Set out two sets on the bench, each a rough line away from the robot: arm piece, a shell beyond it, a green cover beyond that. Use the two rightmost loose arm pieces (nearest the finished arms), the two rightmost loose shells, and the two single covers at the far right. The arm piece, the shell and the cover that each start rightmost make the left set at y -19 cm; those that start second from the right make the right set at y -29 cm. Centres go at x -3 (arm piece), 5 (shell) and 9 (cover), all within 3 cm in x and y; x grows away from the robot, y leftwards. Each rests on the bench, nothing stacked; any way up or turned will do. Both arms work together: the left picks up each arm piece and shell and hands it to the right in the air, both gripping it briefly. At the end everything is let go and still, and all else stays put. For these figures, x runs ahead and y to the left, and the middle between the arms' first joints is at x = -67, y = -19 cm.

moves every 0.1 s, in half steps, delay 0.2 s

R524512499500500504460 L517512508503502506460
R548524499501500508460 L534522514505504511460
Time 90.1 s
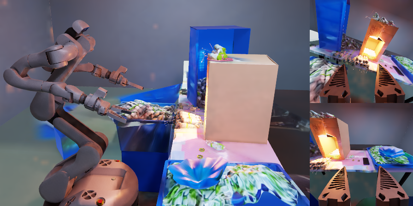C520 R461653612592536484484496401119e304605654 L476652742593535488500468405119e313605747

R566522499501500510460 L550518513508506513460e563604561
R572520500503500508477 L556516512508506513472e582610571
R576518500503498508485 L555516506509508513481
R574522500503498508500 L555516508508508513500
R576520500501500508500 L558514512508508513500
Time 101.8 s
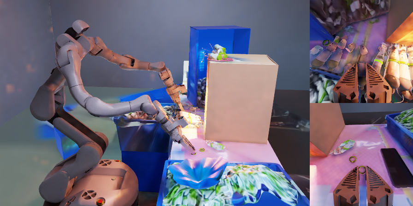C520 R551709617566575491487499401025e415639615 L552708761542591505514499401030e444604790

R498468500 L498480498
R506446513 L497466494
R509438529 L497460492
R520458552 L497464492
R527482563 L497468492
R528496569 L497468492
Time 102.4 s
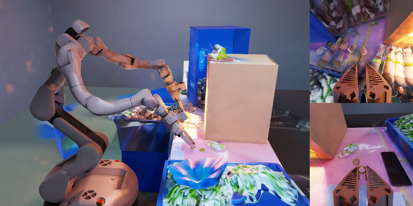C520 R552700622565575491487499401025e417639618 L551702761542591505515499401030e444603792

R530494567 L499468490496502500500e501478510
R530494567 L499470488e502474514
R530494567 L503464494496502498500
R530492567 L503466488494502497500
R530492569 L498470482492502497500
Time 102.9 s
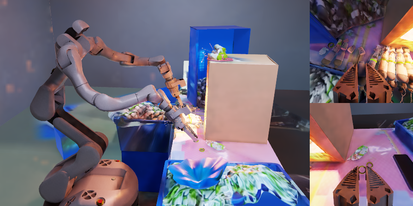C520 R558700639565575491487500401025e423636629 L550696759541591503513497401030e443599794

R530492567 L494474481492504499500
R530494567 L492478481492504499500e494474517
R530494567 L491480477490504499500e494472517
R528492567e525464562 L502470484490502497500
R529504565e523458562 L500472478488504497500
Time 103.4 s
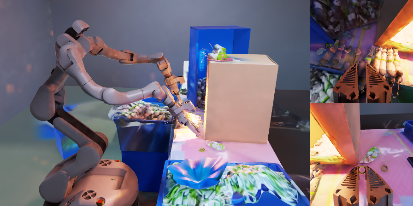C520 R564700656565575491487500401025e430630641 L548690755542591496511490401030e442596797

R528520573 L497472470486506498500
R521530546 L492476469486506498500
R515532525 L490480467484506498500e490480515
R507528507 L490482465484506500500e491480513
R504520504 L499474470486504498500
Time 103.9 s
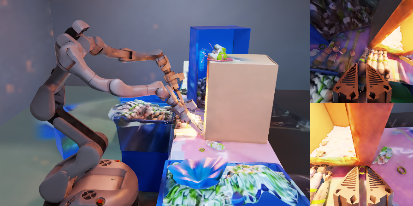C520 R570705670565575491487500401025e435621653 L548683748543589483507478403030e439592800

R504508502 L500476464484504498500
L498482460484506498500
R504496502500498498518 L496488460486506498500
R502498500500498500518 L496492462486506500500
R500502500500498500511 L497494458486506500500
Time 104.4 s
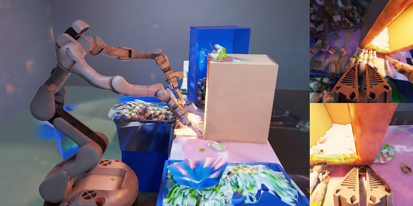C520 R570708670565575491487500401029e437618656 L547678739544584469502465406030e438590802

L501494456486504498500
R498486500 L501496454484504498500
R496472500 L501498454484504500500
R480458498500502500509 L504498459486504500500
R464448498500502502509 L504498459488504497500
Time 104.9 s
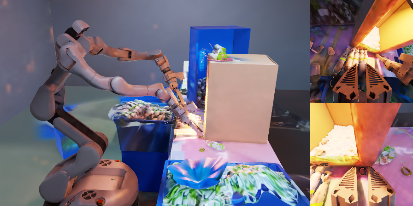C520 R571706671566575492488500401042e436619654 L547676729543579456497452412030e437592802

R466462500502500502505e479536470 L499498470492504499500
R460466502506500501500e473538473 L501498474492504499500
R452460499506500499500 L503498470490504499500
R446460504508500499500 L500498468490504499500
R441468513518502500500 L500498466490504499500
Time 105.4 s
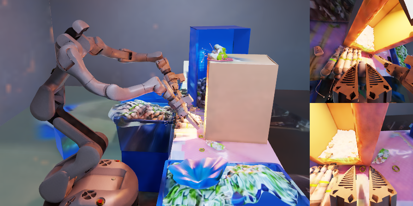C520 R563693671566575493488501401050e430628649 L548675720543573447494444417030e439594800

R440468521526502499500e441540515 L500498462488504499500
R452480517522500498500e450530522 L499500470490504499500
R447482528524500497500 L498502468490504499500
R441474531532500498500 L500502460488504499500
R458484519522500500500 L499502470492502501500
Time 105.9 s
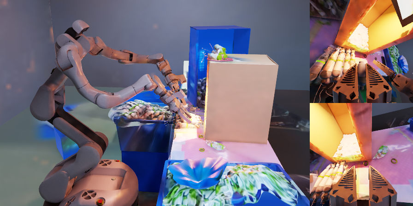C520 R551683675568573504487518403050e418637650 L549673712542567439490436423030e440596798

R457486515520502498500 L501502472492502501500
R446474524530502497500 L502500464488504499500e504522485
R457484515522502500500 L501498472492502499500e503520490
R458484517522500500500 L492504469494502501500
R448470524530502497500 L492502465494502501500
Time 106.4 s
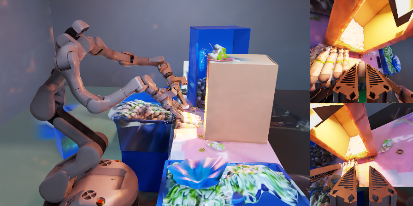C520 R540676681570568520487540409050e406643652 L549672705541561432488430429030e442599796

R460480517522502498500 L497498472494502499500
R469490526522500498500 L497500474494502499500
R475486533526500497500 L497504472
R477490529522502500500 L497506476
R492496523516502498500e479508492 L496504486
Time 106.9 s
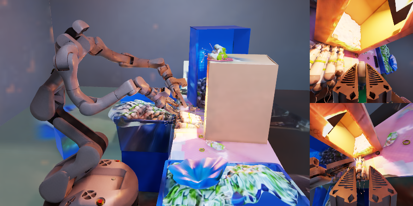C520 R531671688572561533488558419050e397646654 L548672698540558429487427433030e442602794

R504500522512502499500e488508485 L497500492
R504508520508500499500 L497500494
R504506518506500499500 L497500494
R504506514506500499500 L497498494
R503504512 L500498496
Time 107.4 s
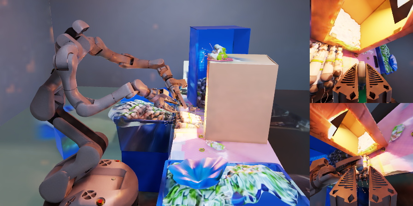C520 R531670694573556539488567427050e392647653 L548673697540558429487427433030e442603793

R501506512504500502500
R501504512
R503502512504500500500e499504488
R503498510e498506484
R504498502
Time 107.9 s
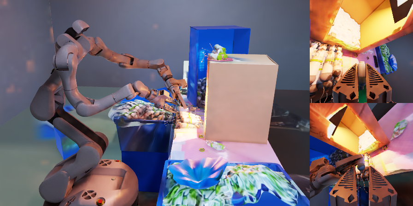C520 R531671697573555541488569429050e392647654 L548673696539558429487427433030e442603793

R502496502
hold
hold
hold
hold
hold
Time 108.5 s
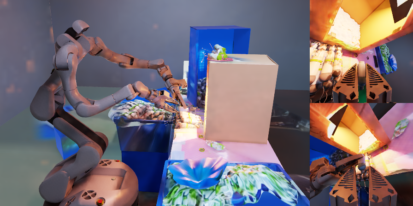C520 R532671697573554541488570430050e392648652 L548673696539558429487427433030e442603793

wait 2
R507506505
R513512511
R515516508500500498495
R513512507500500498495
R511512505
R511508505
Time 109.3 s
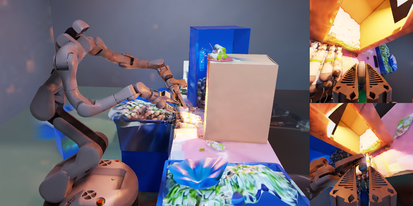C520 R534673700573553542489571430047e393648652 L548673696539558429487427433030e442603793

R510508503
R510506503
R509506505e509502489
R509506505e507502487
R506506497500500500495
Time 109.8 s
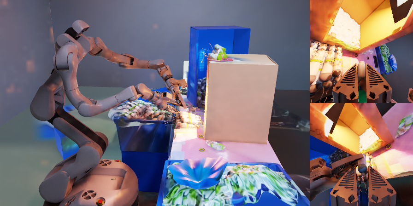C520 R536675701573553542489570430045e394647652 L548673696539558429487427433030e442603793

R502502498500500500495
R500500500500500500492
R500500500500500500492
R500500500500500500492
R500500500500500500492
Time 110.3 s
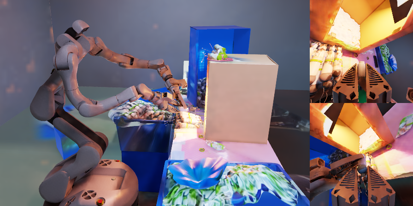C520 R537675701573554542489570430037e395647650 L548673696539558429487427433030e442603793

R500500500500500500495
R500500500500500500495
R500500500500500500506
hold
hold
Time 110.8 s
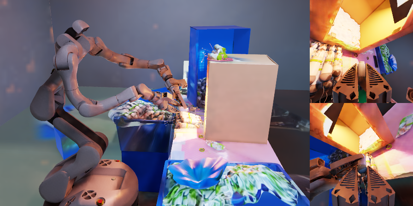C520 R537675701573554542489570430036e395647650 L548673696539558429487427433030e442603793

hold
L498500500498502500517
L498500500498502500517
L498504500500500500510
L498504500
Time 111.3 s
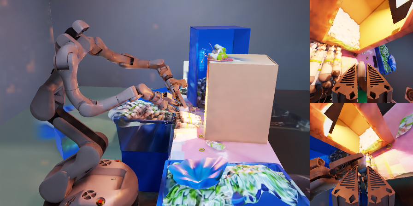C520 R537675701573554542489570430036e395647650 L548672696539557428486426434040e442603793

hold
hold
hold
hold
hold
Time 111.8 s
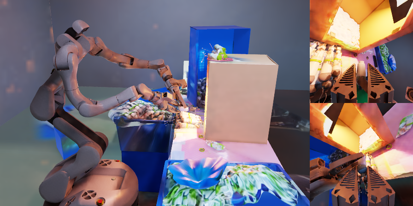C520 R537675701573554542489570430036e395647650 L547673696539557428486426434045e442603793

R507510489 L497496508
R512518479 L494490515
R509526459484500504500 L488480519
R506530449473500507500 L483478524
R503526451465498508500 L479480528
R498522460463498508500 L477482531504502502500
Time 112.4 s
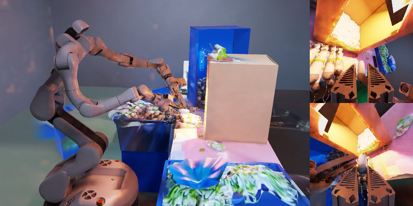C520 R538679697572557539488566426036e397647648 L547670699540557428486426434045e440601796

R496518462462496506500 L478488535506500501500
R496518462464496506500 L480490536508498501500
R496518460465498508500e524482532 L481500542512498503500
R496518462463498508500e523480540 L485502544514498502500
R492518469465498508500 L485504542514496502500
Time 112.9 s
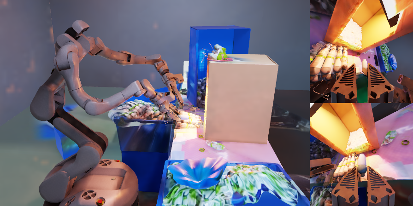C520 R536686686567572520486538408036e404645648 L543667708540561432488430430045e436598801

R494518466465498508500 L484504540514496500500
R496530464467498508500 L487506542514496500500
R495542472469496508500 L489506544514496502500
R496552480478498504500 L489504542514496502500
R499554490490500501500 L489502542514498500500
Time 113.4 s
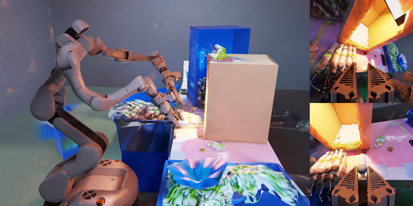C520 R535693676561579497487507401036e409641655 L540669719542570442491439421045e432593805

R499550494 L489502542514496500500e487494509
R497548494e485504510 L487504542514496502500e487498508
R496540496e486500516 L480512538515498504500
R492532505 L482508538514498502500
R496518498 L484504540514498500500
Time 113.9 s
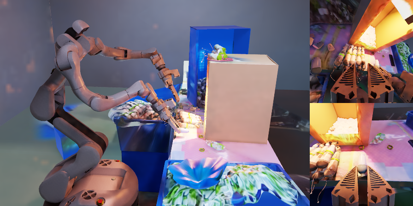C520 R535704674561579492487499401036e408642655 L538670731543577454496450413045e429591808

R498508496 L487506542514496502500
R498506498500500500516 L489506542514496502500
R498504498500500500516 L490506539514496500500
R498504498498500500510e496496515 L492508539514496500500e494504503
Re496496517 L490514539514496502500e496506500
